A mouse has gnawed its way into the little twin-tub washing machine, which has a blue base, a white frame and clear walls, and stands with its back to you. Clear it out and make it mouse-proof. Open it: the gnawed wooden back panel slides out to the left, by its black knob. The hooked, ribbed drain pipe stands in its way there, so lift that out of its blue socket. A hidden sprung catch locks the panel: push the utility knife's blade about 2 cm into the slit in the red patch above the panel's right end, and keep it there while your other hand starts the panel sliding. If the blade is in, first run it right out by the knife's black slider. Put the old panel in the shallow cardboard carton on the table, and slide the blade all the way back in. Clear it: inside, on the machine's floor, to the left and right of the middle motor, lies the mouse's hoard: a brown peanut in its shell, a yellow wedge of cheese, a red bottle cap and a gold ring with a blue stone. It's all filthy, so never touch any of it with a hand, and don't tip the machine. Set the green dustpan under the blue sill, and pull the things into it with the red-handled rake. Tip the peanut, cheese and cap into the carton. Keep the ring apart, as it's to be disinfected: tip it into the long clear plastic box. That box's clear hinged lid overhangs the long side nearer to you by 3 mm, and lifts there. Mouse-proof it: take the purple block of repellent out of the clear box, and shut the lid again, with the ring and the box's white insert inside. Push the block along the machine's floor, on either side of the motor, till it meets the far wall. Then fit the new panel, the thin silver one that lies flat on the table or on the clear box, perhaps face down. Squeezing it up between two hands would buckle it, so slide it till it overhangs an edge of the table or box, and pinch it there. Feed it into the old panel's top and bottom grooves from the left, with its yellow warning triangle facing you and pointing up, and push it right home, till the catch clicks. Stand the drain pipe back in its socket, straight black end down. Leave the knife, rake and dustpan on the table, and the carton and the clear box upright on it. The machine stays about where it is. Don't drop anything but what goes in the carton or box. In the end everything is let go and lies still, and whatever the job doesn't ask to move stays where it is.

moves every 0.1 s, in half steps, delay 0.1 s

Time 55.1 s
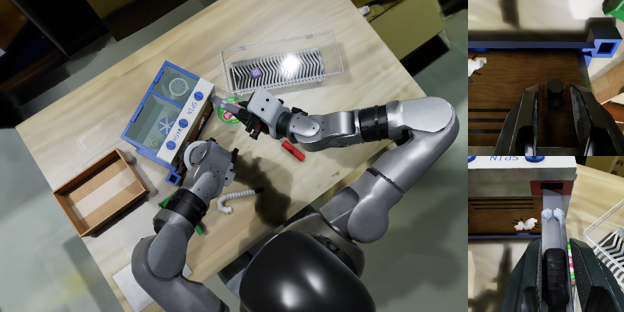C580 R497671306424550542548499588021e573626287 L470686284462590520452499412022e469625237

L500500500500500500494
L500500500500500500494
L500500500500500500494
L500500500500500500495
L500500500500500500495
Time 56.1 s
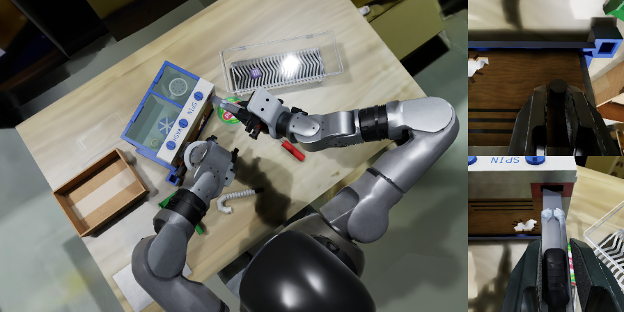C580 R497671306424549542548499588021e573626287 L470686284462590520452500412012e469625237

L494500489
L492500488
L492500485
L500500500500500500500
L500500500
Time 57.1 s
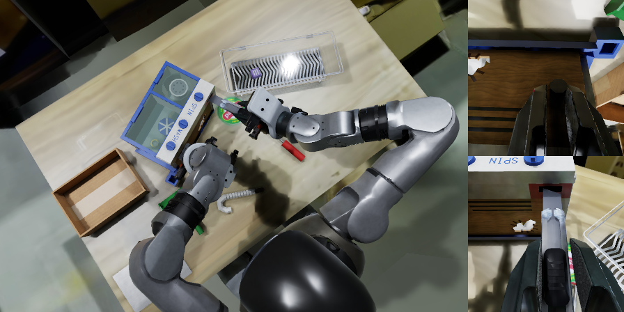C580 R497671306424549542548499588021e573626287 L470686284462590523452502412012e468625236

R494500503
hold
hold
hold
hold
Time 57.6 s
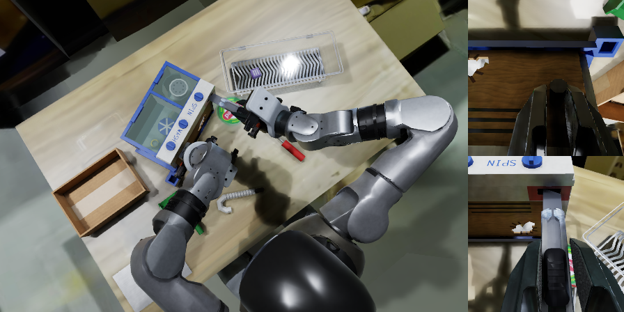C580 R496671307424549542548499588021e573626287 L470686284462590521452500412012e469625237

hold
L498500496500498500507
L497500492
L495500490
L495500487
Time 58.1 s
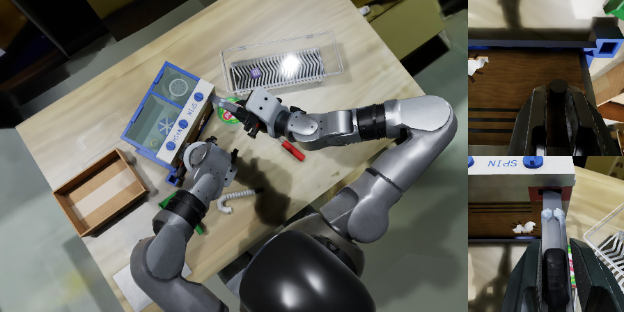C580 R496671307424549542548499588021e572626288 L470686284462590522452501412012e468625236

L494500486
L491500483
L500500500500500500500
L500500500
hold
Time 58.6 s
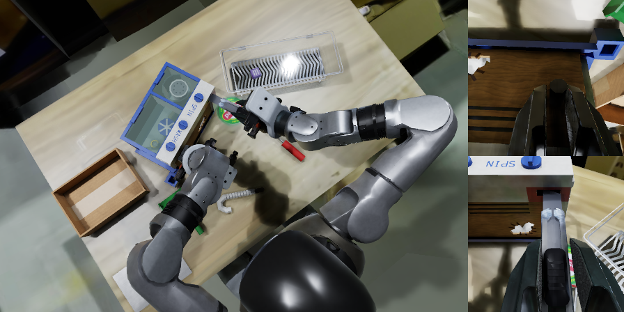C580 R496671307424549542548499588021e572626288 L470686283463590523452503412012e467624235

hold
hold
R499500501 L501500501497502500490
R496500502 L503500506494502503490
R497500503 L502498507
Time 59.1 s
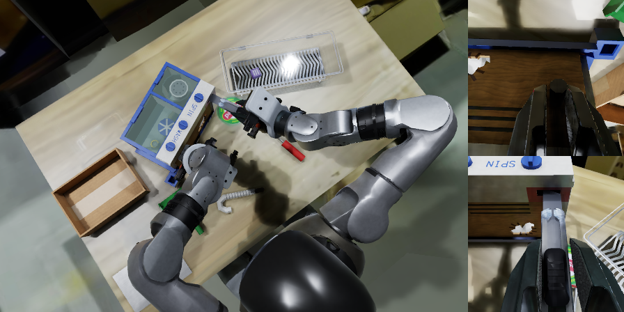C580 R496671307424549542548499588021e572626288 L470686283463590522452502412012e468625236

hold
hold
hold
hold
L500500497500500500507
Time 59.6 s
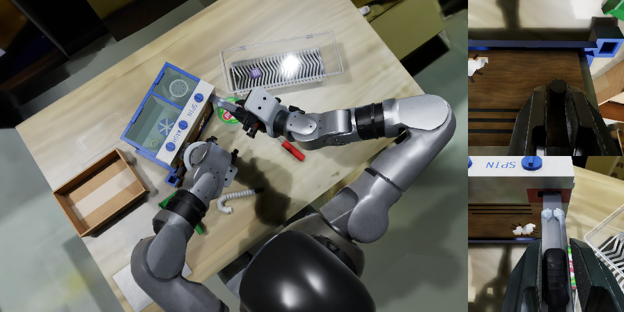C580 R495671307424549542547499588021e572626288 L470686284462590520452499412012e469625237

L497500492
L495500490
L494500489
L492500488
L491500486
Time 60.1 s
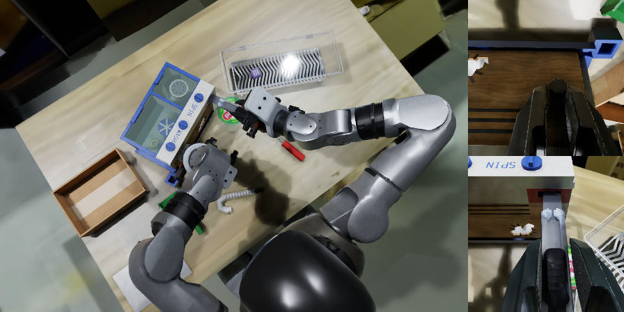C580 R495671307424549542547499588021e572626288 L470686283463590522452501413012e468625236

L489500482
L500500500500500500500
L500500500
hold
hold
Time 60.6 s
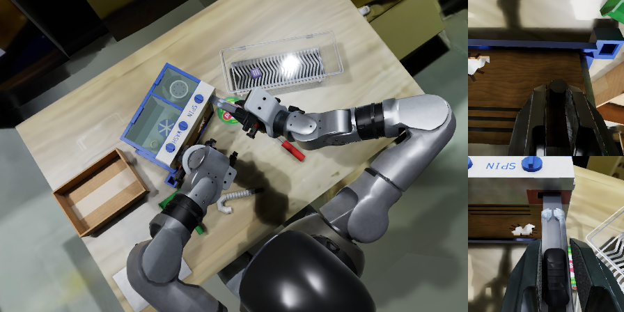C580 R495671307423549541547499588021e572626288 L470686283463590523451502413012e467624235

hold
R500500500
R499500499
R498498496
R498498496
R494498497
R490498502
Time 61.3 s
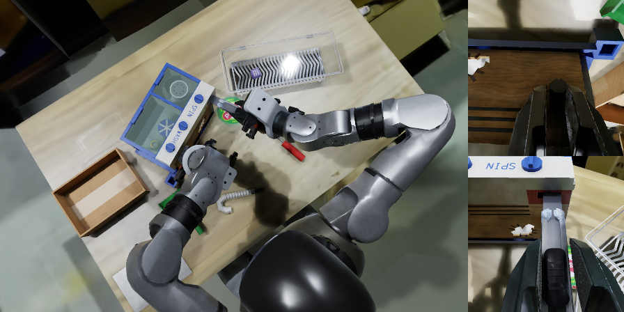C580 R495671307424549542548499588021e571626288 L470686283464590523451502413012e467624235

R490498502
R489498503
R489498503
R492498503
R492498503
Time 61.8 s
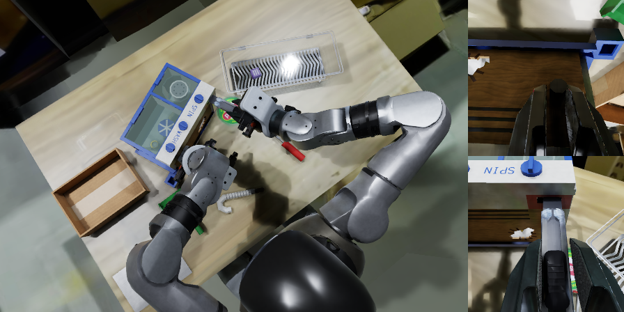C580 R493671307424549542548499588021e569625289 L470686283463590523451502413012e467624235

R487498505
R489498503
R493498502
R497496500
hold
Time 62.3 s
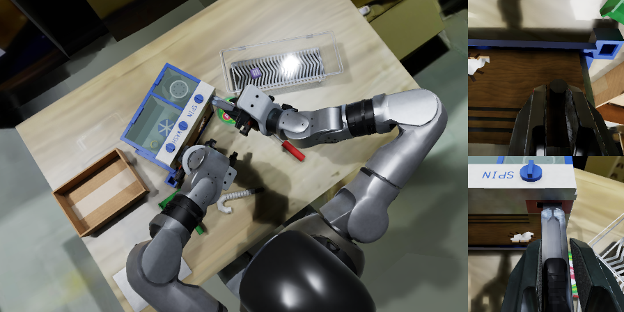C580 R492671308424549542548499588021e568625290 L470686283463590523451502413012e467624235

hold
R497498497
R497498497
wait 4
R497498497
R496498496
R496498496
R496498496
R494498497
R493498499
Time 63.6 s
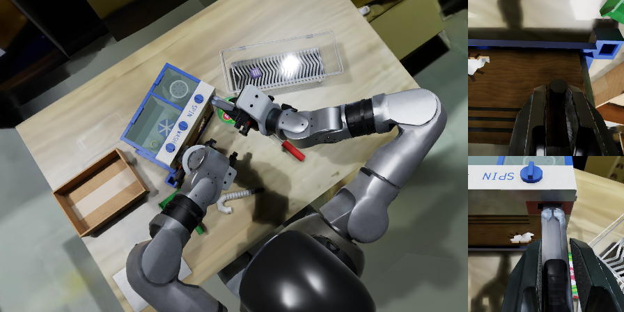C580 R492671308424549542548499588021e567625290 L470686283463590523451502413012e467624235

R492498500
R493498502
R494498500
R496498499
R500500500
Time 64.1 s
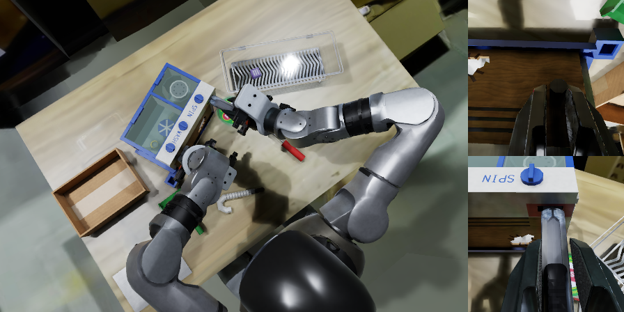C580 R491671308424550542548499588021e567624290 L470686283463590523451502413012e467624235

hold
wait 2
R518502487 L501500501500500500520
R537502477499500499490 L502500504500500500520
R558516469 L503500506501502499512
R568528473500496494490 L504500504
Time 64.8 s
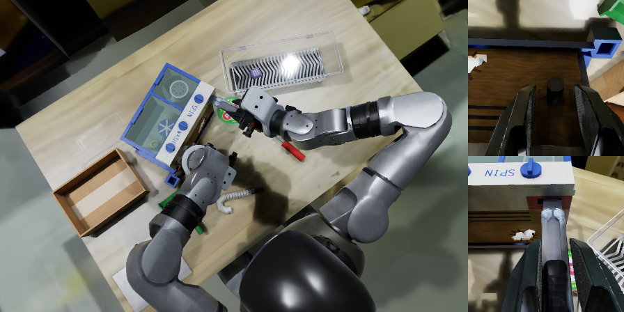C580 R495671307424549543549500587021e571626288 L469686282463590522452502412030e467624235

R548528474500492494490 L506502503
R547536478500490494490 L504502504
R552544485498490496490 L504500504
R565550492500492497490 L504500504
R565550495500492497490 L504500504
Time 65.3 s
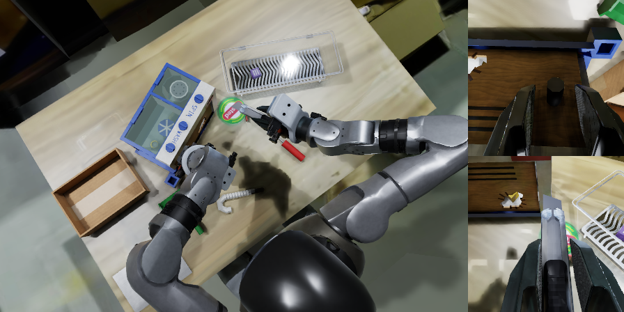C580 R509677306424550542549500587021e583630279 L469686282463590522452501413031e467624235

R566552493497492497490 L504500504
R568554494497494497490 L504500504
R571554494497494497490 L504500504
R572556493496494496490 L504500504
R572554493496494496490 L504500504
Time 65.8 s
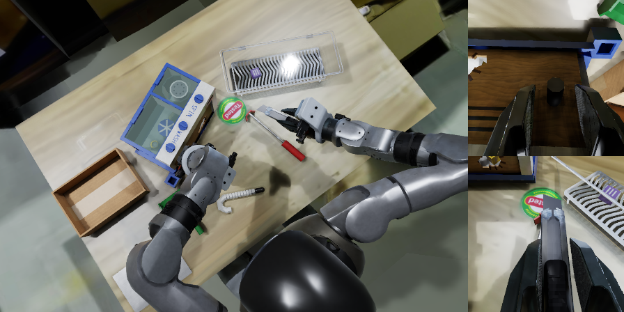C580 R524687307423550540546500589021e588633271 L469686282463590522452501413031e467624235

R566554493496494496490 L503500503
R561552493496494496490 L503500503
R552546491496496496490 L503500503
R545540490496496496490 L503500503
R531528490496498496490
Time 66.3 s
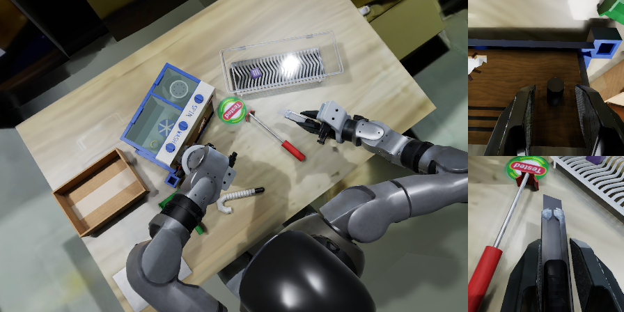C580 R536696308422550538543499590021e591639267 L469686282463590522452501413031e467624235

R517528491
R508530491
R505530491497498497490
R507528490
R507524490
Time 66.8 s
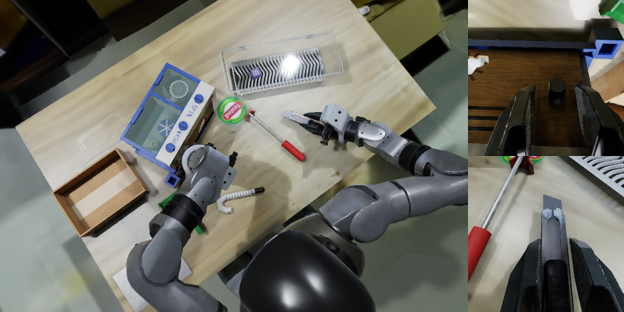C580 R538701308422550538543499590021e591644266 L470686283463590522451502413031e467624235

R507520490
R505518491496500499490
R504518490
R504518490
R504516490
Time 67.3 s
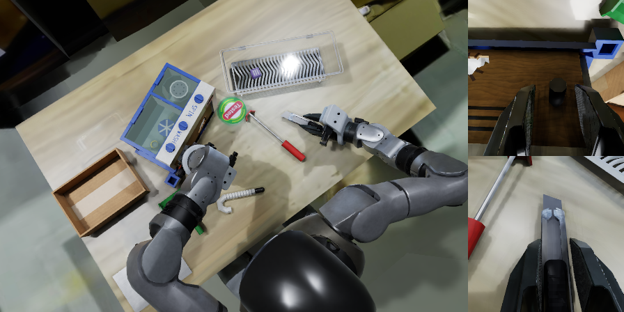C580 R539704308422549538543499590021e590647265 L470686283463590522451502413031e467624235

R504510490
R504508490
R504506490
R504506490
R502506491
R502506491
R502506491
R501506490
R501506490
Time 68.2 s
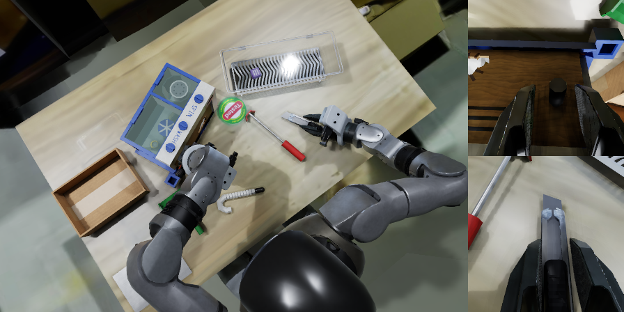C580 R539705308422550538543499590021e590648265 L470686283463590522451502413031e467624235

R502504491
R502504491
R501504493
R501504493
R501504493
R501504493
R501504493
R501502493
R501502496
hold
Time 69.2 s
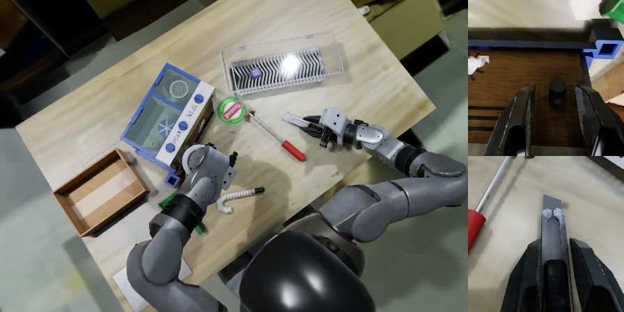C580 R539705307422550537543500590021e590648265 L470686283463590522451502413031e467624235

hold
hold
R501500499500500500520
R501500499500500500520
R500500500500500500516
hold
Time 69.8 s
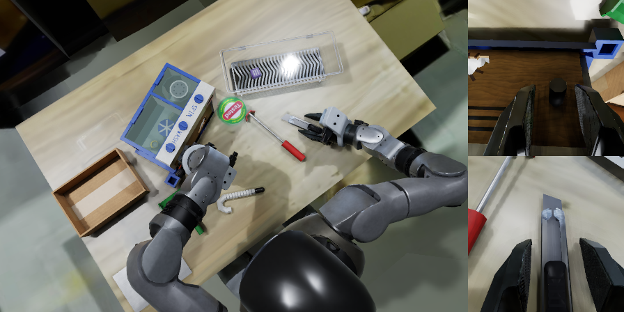C580 R539705307422550537543500590038e590647265 L470686283463590522451502413031e467624235

hold
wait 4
R528464488
R556428475
R542432484500502489500
R509454505499502480500
